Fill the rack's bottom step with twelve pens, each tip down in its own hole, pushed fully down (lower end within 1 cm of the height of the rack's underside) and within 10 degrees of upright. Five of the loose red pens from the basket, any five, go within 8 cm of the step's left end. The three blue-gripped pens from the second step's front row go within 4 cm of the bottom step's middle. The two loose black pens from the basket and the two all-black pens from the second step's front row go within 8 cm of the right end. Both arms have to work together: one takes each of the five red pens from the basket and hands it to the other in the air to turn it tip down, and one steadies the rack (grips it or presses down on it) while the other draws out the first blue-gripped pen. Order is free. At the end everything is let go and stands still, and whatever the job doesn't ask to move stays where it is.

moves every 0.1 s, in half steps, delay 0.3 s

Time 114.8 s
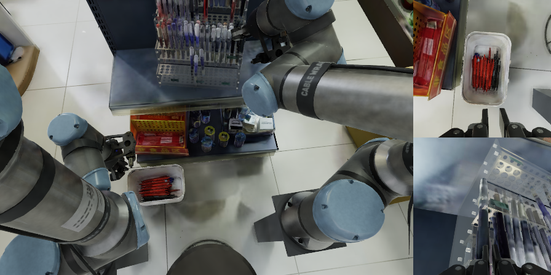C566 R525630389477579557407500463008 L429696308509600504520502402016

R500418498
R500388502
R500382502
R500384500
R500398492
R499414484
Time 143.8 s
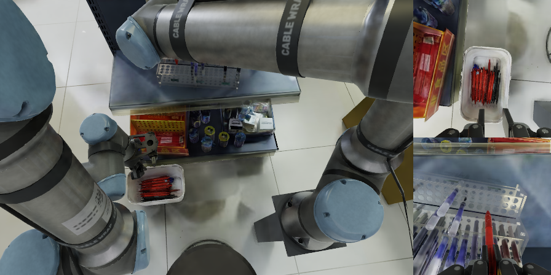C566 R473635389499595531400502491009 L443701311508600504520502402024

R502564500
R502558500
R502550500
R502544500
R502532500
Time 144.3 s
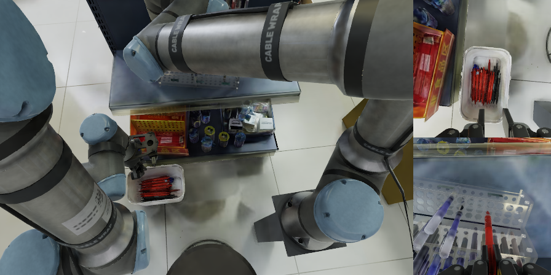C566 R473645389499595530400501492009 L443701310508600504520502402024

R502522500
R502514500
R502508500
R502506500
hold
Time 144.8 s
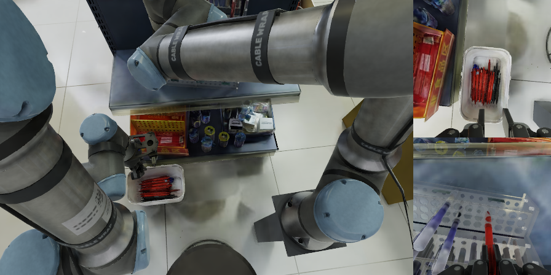C566 R473650389499595530400501492009 L443701310508600504520502402024

hold
hold
hold
hold
R500496500500500500514
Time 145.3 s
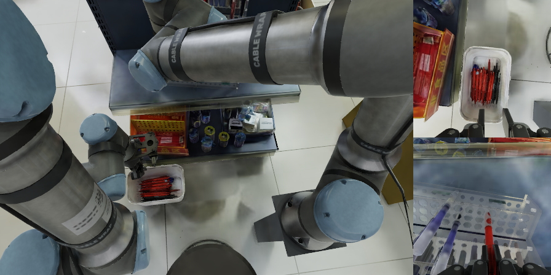C566 R474651389499595530400502492009 L443701310508600504520502402024

R500494500500500500506
R498478496500500500506
R498462492502500502506
R497442486 L490524499496502500500
R497428482 L482550499492504502500
R503426472500496506500 L464598500486508503500
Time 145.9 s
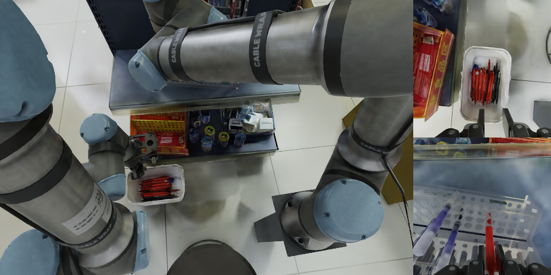C566 R474650388499595530400502492017 L443701310508600504520502402024

R512430465498494508500 L448638499478510505500
R525442449495488514500 L436672499474514505500
R538456434493484520500 L428694496470516504500
R559468415491478528500 L428710496472516504500
R575476402488474535500 L432718496472514504500
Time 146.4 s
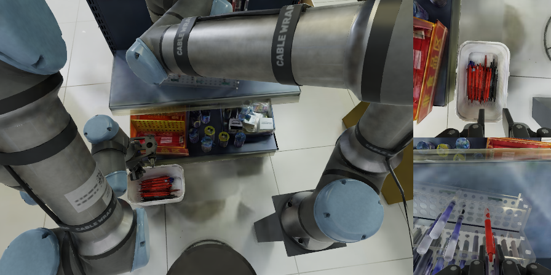C566 R474641385497595530400500491015 L440711310507600498518496402024

R592488397486470541500 L438724501476512505500
R606500395486468545500 L446726503480510505500
R617516404485466549500 L454722506484508503500
R629530411485466549500 L460716506488506501500
R647544416483462555500 L468692506490506501500
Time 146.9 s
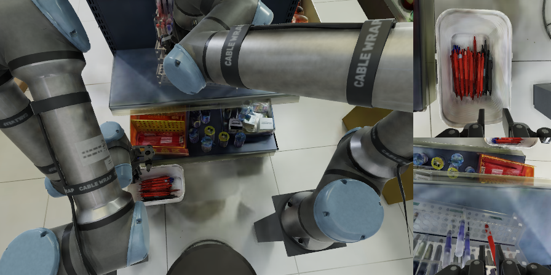C566 R483636373480595523403484481015 L429742311504598483510482402024

R663556415483460559500 L474670507492504502500
R669560417481458561500 L480632505494504502500
R671562417483458561500 L484602503
R654556426485462555500 L490568501
R638548435487468549500 L494542500
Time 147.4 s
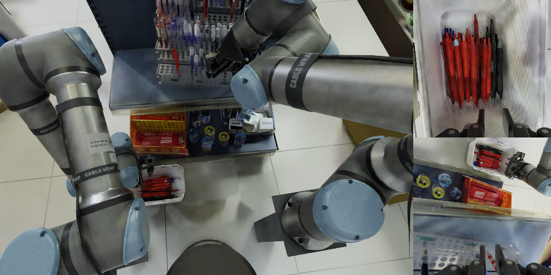C566 R504642360453588508416458467015 L424772312502597476507476403024

R607538448490476540500 L496522500
R582528460492482532500 L498510500
R553518475495488522500 L498504500
R533510484497492514500
R517506491498496508500
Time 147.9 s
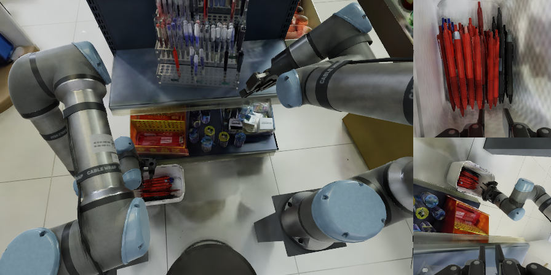C566 R526650349431572490438435457015 L422782312502597475506475403024

R508502496
hold
hold
hold
hold
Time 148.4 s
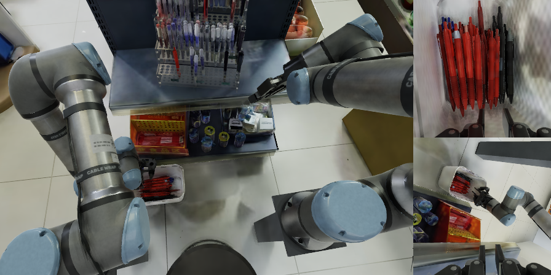C566 R532652346427566485445429456015 L422783312502597475506475404024

hold
hold
L514516493502500500486
L527534485504500500486
L541554476508502500486
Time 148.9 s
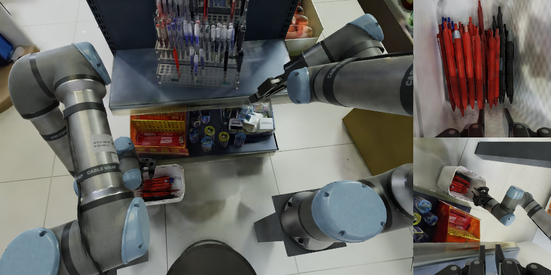C566 R532652346426566485445429456015 L422783312502597475506475404024

L554570471510502501490
L554574471510502501500
L552572473510502501500
L539568478506502500500
L529562486
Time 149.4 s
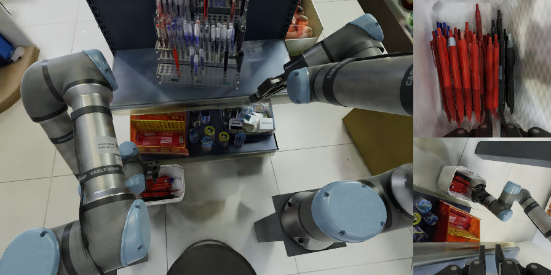C566 R532652346426566485445429456015 L426788310501597477506477403009

L517554491
L510546495
L506534498
L504526500
L502518498492500500500
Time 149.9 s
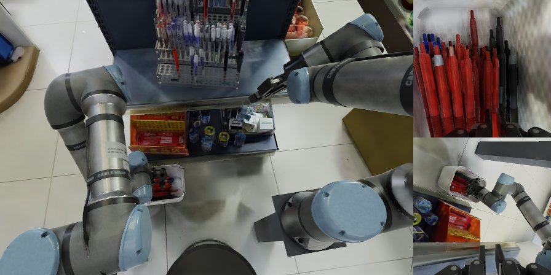C566 R532652346426566485445429456015 L431798307501598480505480402009

L502514496482500499500
L502510492468500498500
L502508492458500498500
L500504496464500498500
L500502500474500499500
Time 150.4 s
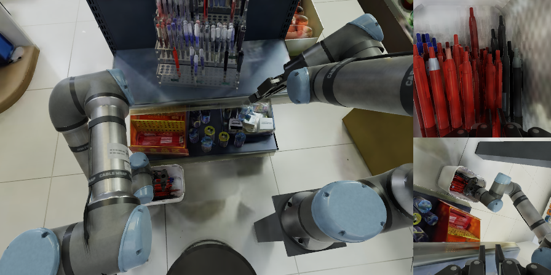C566 R532652346426566485445429456015 L432802306501597477505477403009

L500500500486500499500
L500500502494500500500
hold
hold
hold
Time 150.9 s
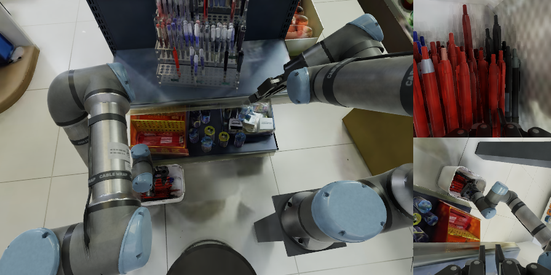C566 R532652346427566485445429456015 L432803305502592462505461408010

hold
hold
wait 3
L500500498500500500490
L500500498500500500490
L500500498498500500490
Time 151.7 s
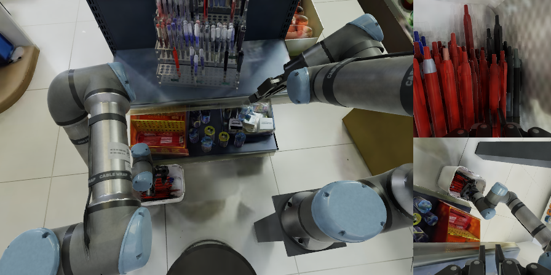C566 R532652346426566485445429456015 L432803306502592461505461408010

hold
L500500498498500500492
L500500498500500500492
L500500500500500500492
hold
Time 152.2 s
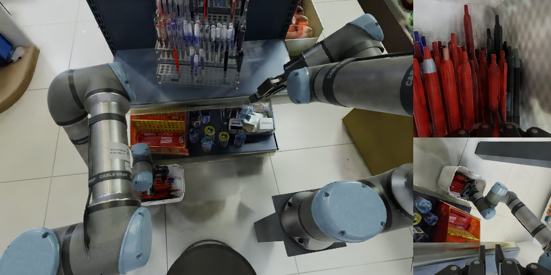C566 R532652346426566485445429456015 L432803305502592461505461408007

R500500500500500500528 L500488504
R500500500500500500528 L500474506
R500500500500500500528 L500448506502498500492
R500500500500500500528 L502426502504498500492
R500500500500500500513 L503398510514496501492
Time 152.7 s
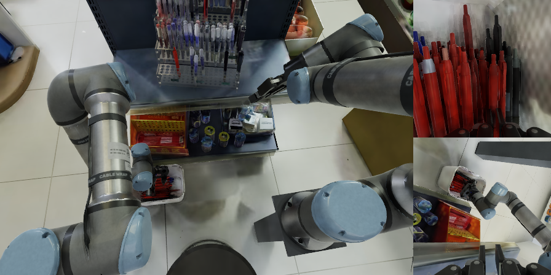C566 R532652346426566485445429456015 L432802306502592461505461408007

L503376518524494503492
L508344528536490502492
L512316535546486502492
L526296531548482497492
L539284526550478493492
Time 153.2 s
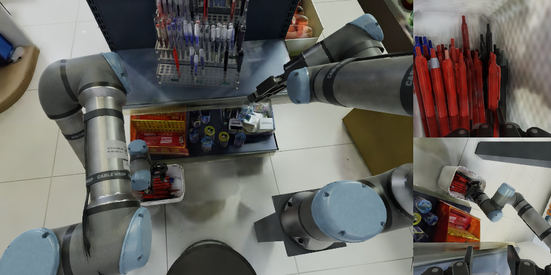C566 R532652346426566485445429456043 L432791307502594465506465406007

L559280521547476486492
L573280516545474480492
L593286519539472476492
L609292522536470472492
L629304529532470468492
